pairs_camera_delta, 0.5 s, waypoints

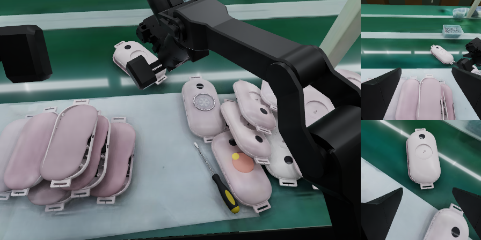R -45 -129 619, -31 8 95, 79 -53 30, 86. L -252 -93 362, -3 -33 94, 100 -7 1, 86. Camera 536, -1 -52 -85

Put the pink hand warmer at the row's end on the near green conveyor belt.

R: position x=+0 y=-1 z=-2 rotation rx=-0.2 ry=+0.0 rz=+0.1 grip=+1 | L: position x=+0 y=+0 z=+0 rotation rx=+0.0 ry=-0.1 rz=+0.0
